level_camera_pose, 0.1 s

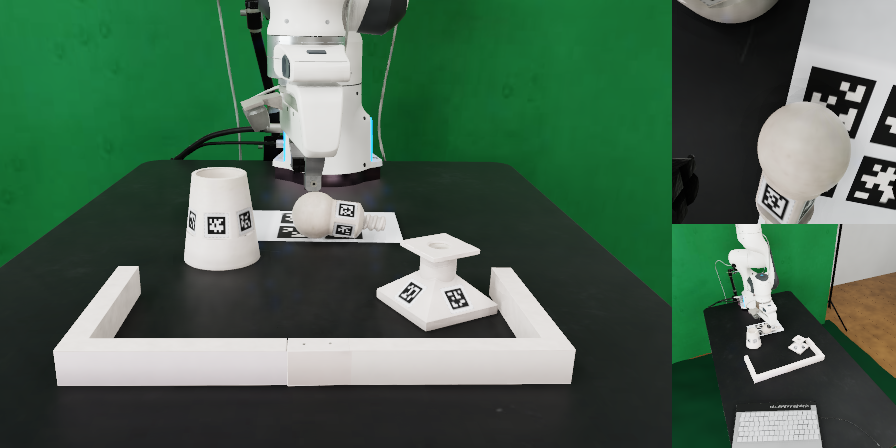R -34 177 766, -1 100 0, -22 0 98, 79. Camera 265, 1 30 95, 100 -2 0
R492544442499600500478500598079

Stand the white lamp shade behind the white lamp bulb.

R483532435500600500500500600080
